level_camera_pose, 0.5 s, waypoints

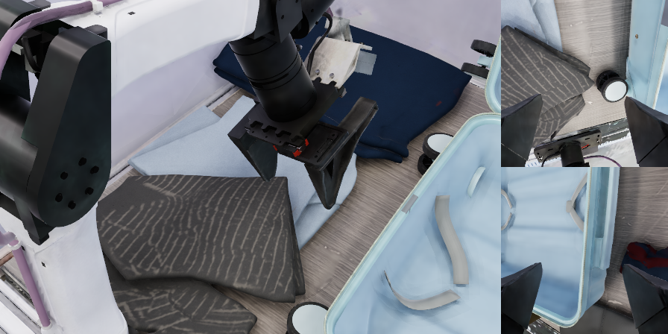R 474 528 150, 6 59 80, 73 52 -44, 88. L 48 552 510, 37 93 0, 69 -28 -67, 88. Camera 698, -1 72 69, 100 1 0
R618632288506559580573552456088 L512638377537593500569472433088

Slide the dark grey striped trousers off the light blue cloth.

L508642383529596493552478418076
